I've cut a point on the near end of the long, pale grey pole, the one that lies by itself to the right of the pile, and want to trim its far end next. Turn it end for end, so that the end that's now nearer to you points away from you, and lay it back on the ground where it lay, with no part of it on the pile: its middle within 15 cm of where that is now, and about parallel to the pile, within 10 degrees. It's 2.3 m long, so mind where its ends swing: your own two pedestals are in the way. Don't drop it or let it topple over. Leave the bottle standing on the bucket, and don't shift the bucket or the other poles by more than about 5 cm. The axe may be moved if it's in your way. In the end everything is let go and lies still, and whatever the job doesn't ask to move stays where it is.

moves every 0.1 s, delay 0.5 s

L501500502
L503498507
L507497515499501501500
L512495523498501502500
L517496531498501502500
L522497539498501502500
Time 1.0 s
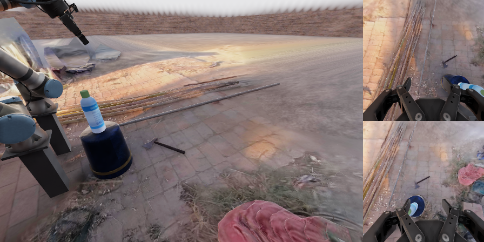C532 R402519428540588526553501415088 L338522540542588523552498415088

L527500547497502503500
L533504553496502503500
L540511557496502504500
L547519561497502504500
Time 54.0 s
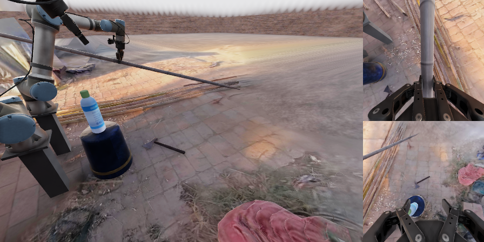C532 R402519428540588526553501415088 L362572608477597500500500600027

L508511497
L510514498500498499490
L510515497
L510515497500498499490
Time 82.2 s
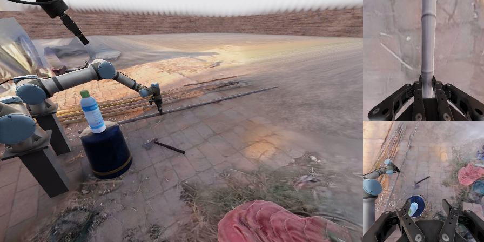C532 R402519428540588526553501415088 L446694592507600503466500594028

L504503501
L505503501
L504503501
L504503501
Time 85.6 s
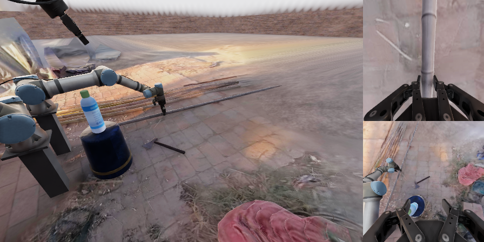C532 R402519428540588526553501415088 L454696595508600503466500594043

hold
hold
hold
hold
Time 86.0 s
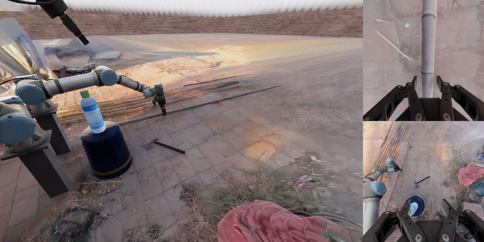C532 R402519428540588526553501415088 L454696595508600503466500594057

L499489500500500500505
L499477500500500500505
L500456500500500500514
L500443501500500500510
L500436500500500500519
L500436500500500500511
L500448500500500500515
L500459500500500500505
L500480500500500500505
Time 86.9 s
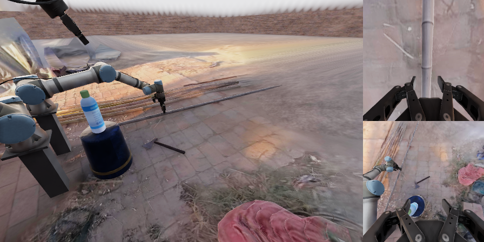C532 R402519428540588526553501415088 L454686595508600502466500594067

L500491500
hold
hold
hold
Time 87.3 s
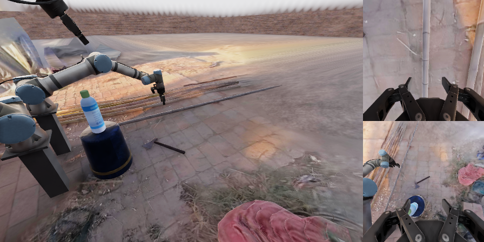C532 R402519428540588526553501415088 L454665595508600502466500594085

hold
hold
hold
hold
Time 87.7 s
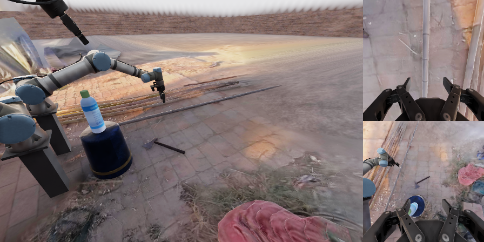C532 R402519428540588526553501415088 L454661595508600502466500594088

hold
hold
hold
hold
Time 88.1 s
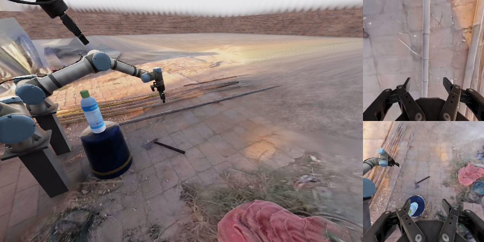C532 R402519428540588526553501415088 L454661595508600502466500594088

hold
hold
hold
hold
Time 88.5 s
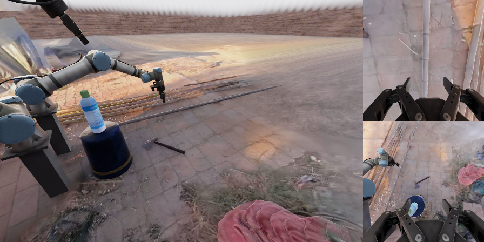C532 R402519428540588526553501415088 L454661595508600502466500594088

done
